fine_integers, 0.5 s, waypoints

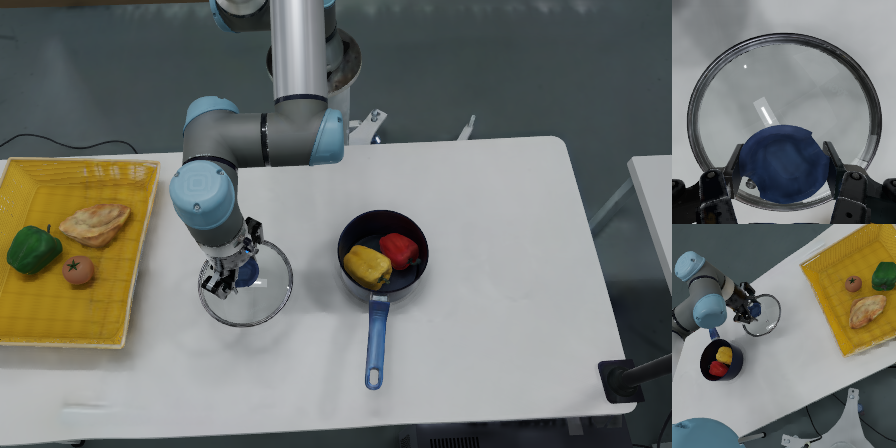R 613 202 132, -1 0 -100, 100 -2 -1, 62. Camera 827 512 1011, -39 -21 -90, -47 88 -1
61308,20207,13212,-22378,-22006,139,6214

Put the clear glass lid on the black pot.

50475,34090,14344,-22381,-22014,28,2160
